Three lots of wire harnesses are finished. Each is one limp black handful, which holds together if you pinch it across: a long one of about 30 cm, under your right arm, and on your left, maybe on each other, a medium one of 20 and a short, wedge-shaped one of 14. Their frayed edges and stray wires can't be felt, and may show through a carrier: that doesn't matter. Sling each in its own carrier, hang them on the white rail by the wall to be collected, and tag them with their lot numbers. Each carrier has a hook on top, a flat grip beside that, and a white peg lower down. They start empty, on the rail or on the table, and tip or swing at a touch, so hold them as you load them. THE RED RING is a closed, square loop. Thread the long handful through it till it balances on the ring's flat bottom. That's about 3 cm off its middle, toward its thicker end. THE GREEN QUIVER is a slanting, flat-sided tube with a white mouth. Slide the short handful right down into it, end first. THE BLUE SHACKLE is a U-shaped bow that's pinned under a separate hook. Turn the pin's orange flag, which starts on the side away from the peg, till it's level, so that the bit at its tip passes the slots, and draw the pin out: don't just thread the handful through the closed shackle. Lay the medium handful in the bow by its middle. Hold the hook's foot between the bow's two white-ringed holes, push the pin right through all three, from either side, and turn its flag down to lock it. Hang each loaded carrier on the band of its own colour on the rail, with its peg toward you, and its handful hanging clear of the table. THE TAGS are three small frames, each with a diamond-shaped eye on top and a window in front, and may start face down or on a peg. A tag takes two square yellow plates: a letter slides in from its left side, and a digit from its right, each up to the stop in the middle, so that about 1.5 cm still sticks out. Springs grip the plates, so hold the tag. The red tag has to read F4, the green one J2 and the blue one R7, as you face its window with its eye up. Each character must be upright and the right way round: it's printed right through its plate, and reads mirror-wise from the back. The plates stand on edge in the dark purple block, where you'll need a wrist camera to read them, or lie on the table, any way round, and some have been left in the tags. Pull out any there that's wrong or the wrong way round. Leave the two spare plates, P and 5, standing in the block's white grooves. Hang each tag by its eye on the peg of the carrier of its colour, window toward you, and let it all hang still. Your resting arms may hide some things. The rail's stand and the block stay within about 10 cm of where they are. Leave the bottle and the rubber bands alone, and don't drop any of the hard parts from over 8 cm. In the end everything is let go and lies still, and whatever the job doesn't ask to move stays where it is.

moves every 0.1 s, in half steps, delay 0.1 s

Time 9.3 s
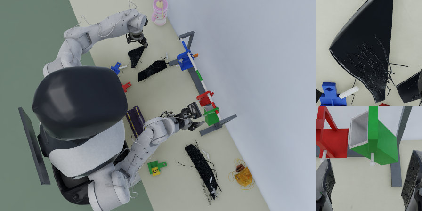C575 R551757303585539534536502407071e456778237 L470816434500600497593499462101e401743397

hold
R523500507501500503464 L497524492500498500464
R546502515501500503464 L492548482500498500464
R548504516502500501477 L490558476497500501476
R538508514500500500494 L491554485497500501493e500508494
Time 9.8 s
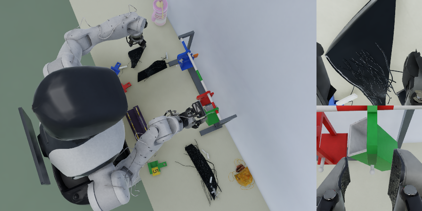C575 R556758305585540534536503407038e459777239 L469821432500600497593499463069e400745396

R531510513 L496542494e503500499
R531510515 L494534500
R518506508 L500522500
R506500502 L502516496
R502496501500500500466 L503510499
